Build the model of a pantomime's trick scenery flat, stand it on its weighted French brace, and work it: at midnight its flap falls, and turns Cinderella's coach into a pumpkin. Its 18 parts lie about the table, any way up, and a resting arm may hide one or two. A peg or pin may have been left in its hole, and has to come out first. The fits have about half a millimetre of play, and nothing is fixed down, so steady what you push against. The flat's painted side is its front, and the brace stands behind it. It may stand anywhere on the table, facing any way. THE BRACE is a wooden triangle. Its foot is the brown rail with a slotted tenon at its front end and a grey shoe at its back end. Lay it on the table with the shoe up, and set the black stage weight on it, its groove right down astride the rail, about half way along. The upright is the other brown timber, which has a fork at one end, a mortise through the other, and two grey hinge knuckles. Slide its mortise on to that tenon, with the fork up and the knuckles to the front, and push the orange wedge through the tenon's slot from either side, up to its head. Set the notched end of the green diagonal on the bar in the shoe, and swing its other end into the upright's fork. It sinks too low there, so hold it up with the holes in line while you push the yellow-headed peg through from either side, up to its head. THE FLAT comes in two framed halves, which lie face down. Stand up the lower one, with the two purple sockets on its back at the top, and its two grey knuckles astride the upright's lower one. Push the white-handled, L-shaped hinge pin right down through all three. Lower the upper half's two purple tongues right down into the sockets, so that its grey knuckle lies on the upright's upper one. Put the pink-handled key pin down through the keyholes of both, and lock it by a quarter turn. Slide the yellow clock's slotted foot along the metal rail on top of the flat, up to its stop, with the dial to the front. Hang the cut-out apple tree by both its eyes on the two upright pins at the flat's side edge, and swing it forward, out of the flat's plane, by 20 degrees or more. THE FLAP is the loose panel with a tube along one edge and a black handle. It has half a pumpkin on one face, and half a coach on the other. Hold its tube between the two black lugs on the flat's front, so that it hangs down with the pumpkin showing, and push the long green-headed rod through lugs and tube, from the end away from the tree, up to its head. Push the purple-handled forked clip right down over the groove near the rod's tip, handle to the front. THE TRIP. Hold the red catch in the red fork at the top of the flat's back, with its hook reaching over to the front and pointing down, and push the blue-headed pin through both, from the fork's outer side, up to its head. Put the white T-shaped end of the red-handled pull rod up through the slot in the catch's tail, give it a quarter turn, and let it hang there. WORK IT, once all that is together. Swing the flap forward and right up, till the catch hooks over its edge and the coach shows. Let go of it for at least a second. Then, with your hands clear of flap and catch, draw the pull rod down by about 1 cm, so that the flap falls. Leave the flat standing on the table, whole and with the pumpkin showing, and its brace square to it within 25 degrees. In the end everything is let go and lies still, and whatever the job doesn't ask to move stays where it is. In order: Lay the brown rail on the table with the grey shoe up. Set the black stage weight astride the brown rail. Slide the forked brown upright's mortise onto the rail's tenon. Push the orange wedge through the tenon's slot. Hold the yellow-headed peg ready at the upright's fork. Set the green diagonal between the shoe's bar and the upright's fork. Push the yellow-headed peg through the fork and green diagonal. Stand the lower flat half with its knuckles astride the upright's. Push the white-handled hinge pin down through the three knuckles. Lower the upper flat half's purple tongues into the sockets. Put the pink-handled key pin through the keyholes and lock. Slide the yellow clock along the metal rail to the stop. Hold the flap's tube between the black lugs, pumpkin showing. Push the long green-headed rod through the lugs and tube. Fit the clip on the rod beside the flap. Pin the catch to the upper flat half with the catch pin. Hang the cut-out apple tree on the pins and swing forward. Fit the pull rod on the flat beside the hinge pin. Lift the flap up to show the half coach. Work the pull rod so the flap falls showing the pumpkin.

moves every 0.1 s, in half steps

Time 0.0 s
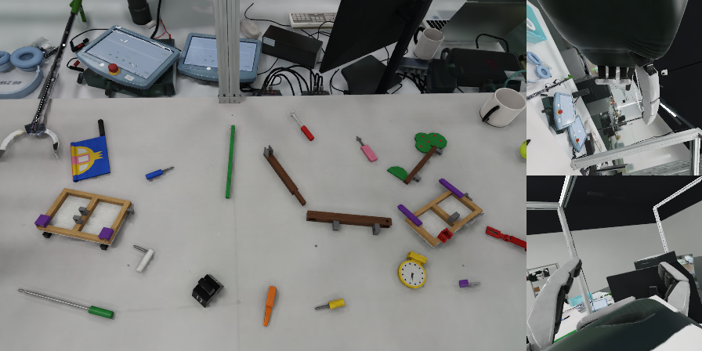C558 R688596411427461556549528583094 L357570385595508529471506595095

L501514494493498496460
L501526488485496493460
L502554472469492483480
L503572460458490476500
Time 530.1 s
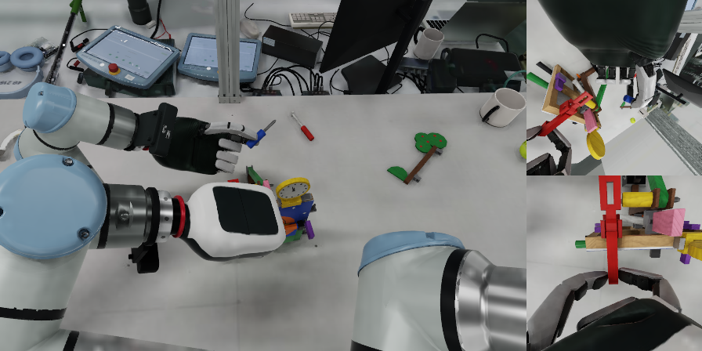C558 R496642314500600510598498521012 L499634359598481488521595523014

L411510431494534536490
L405516415492538535490
L410516401487540528490
L418514401485540521490
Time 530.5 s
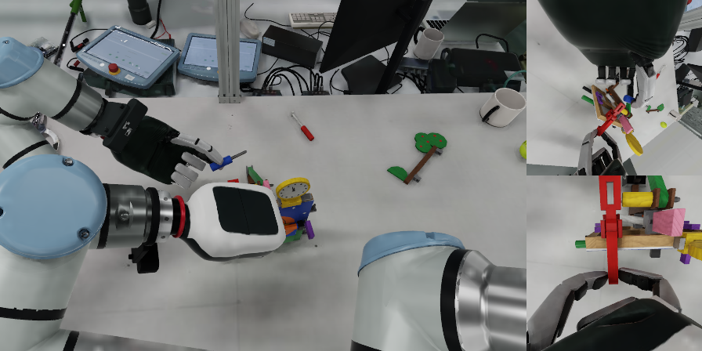C558 R496643314500600510598498521012 L484636346595499468507598516014

L436516403485536513490
L447516408483534511490
L470524423487528505490
L484528435487522501490
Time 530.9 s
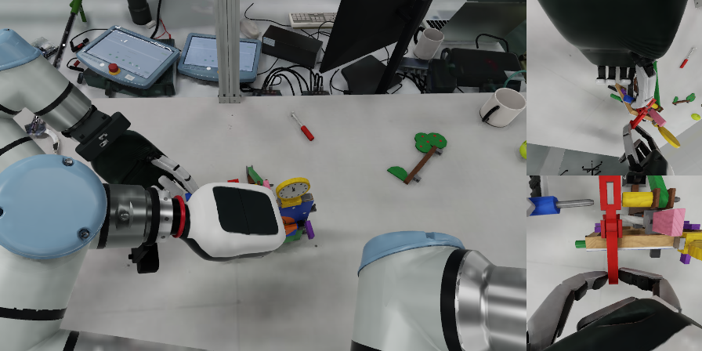C558 R496643314500600509598498521012 L474640328585501447502600504014

L498528456492514498490
L499524467494510501490
L501512486
L504504493
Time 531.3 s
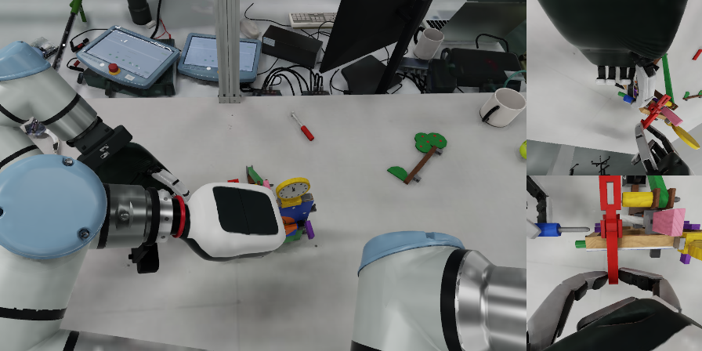C558 R496643314500600509598498521012 L473644323582499442502600501014

L505498497
L505498497
L505500497
L505500497
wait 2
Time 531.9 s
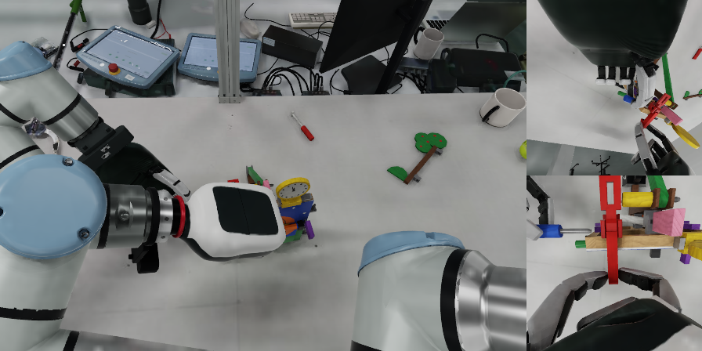C558 R496643314500600509598498521012 L473644323582499442502600501014

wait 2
R500500498 L503496503500496498490
R501500496498500498493 L507492506500494498490
L509494506500494498490
R501500496497500497493 L509500504
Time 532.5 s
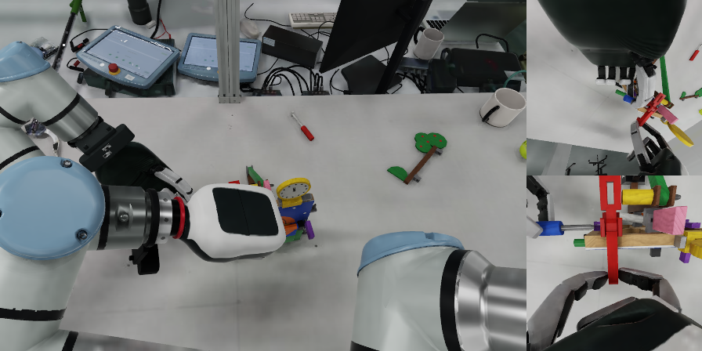C558 R496643314501600509598497521012 L475642324583498444503600501014

R498496498 L505502503
R498496500
R498496502
R498496502
R498496502
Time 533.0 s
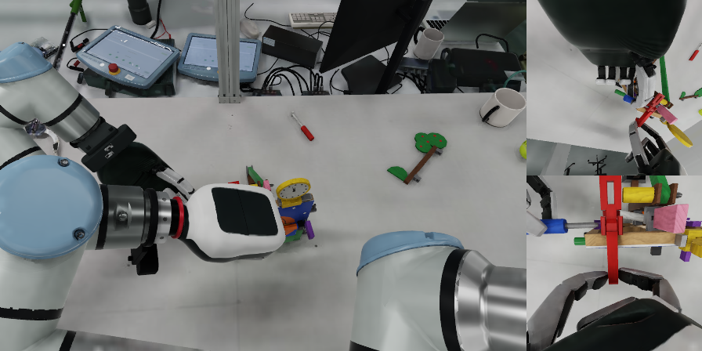C558 R496643313501600508598497521012 L475643324583498445503600501014

hold
hold
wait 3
R500500502498502500493
L500498500
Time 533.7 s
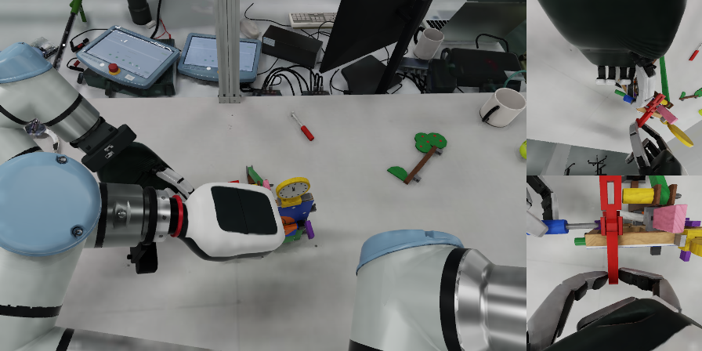C558 R496642313501600508598497521012 L475643324583498445503600501014

L502498500
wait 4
L502502500
L504504499
L506504499
